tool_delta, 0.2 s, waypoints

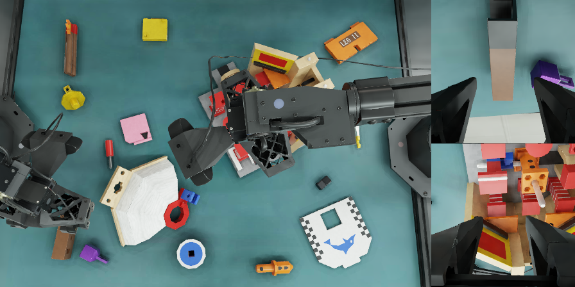R 89 602 155, 14 98 16, -44 -8 90, 37. L -265 707 4, -3 97 -26, 99 0 -12, 48. Camera 784, 3 98 21, 100 -3 0

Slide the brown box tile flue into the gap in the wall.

R498500498500501500499 L503497503501501502499
